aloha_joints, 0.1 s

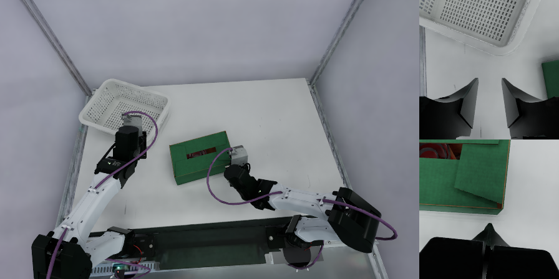R joints 54 75 32 2 35 26, 254 -102 69, 81 16 -56, 20 -98 1, 0. L joints -17 68 50 -21 -20 -3, 336 268 162, 78 12 -61, 1 -98 -18, 42. Camera -85 13 959, 48 -3 -88, -6 -100 0
[-0.289, 1.182, 0.869, -0.369, -0.349, -0.047, 0.45, 0.944, 1.315, 0.551, 0.030, 0.609, 0.460, 0.00]

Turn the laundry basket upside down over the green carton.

[-0.307, 1.262, 0.911, -0.271, -0.616, -0.219, 0.53, 0.948, 1.315, 0.532, 0.038, 0.593, 0.468, 0.00]
